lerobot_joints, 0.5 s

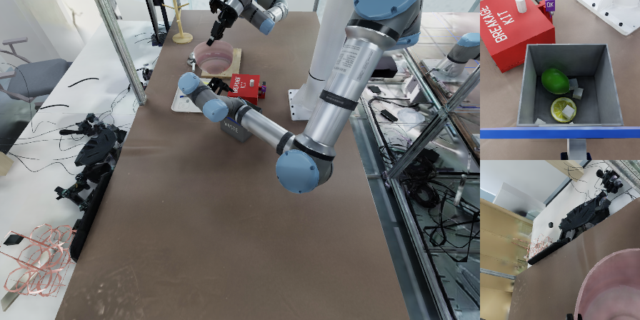R joints 38 -50 104 -48 92 93, 551 20 385, 56 66 -50, 0 -61 -79, 5. L joints -57 -113 -95 -100 -156 78, 484 289 193, -31 -39 -87, -79 61 1, 15. Camera 377 1125 1005, 2 -58 -81, -100 -3 0
{"right_j1.pos": 37.5, "right_j2.pos": -50.3, "right_j3.pos": 103.8, "right_j4.pos": -47.7, "right_j5.pos": 92.3, "right_j6.pos": 93.2, "right_grip.pos": 6, "left_j1.pos": -57.2, "left_j2.pos": -113.4, "left_j3.pos": -94.9, "left_j4.pos": -99.7, "left_j5.pos": -156.3, "left_j6.pos": 77.6, "left_grip.pos": 17}

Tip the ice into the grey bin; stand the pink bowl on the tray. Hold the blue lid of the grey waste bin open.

{"right_j1.pos": 33.1, "right_j2.pos": -38.6, "right_j3.pos": 81.8, "right_j4.pos": -53.4, "right_j5.pos": 82.6, "right_j6.pos": 72.3, "right_grip.pos": 0, "left_j1.pos": -57.2, "left_j2.pos": -113.4, "left_j3.pos": -94.9, "left_j4.pos": -99.7, "left_j5.pos": -156.3, "left_j6.pos": 77.6, "left_grip.pos": 0}
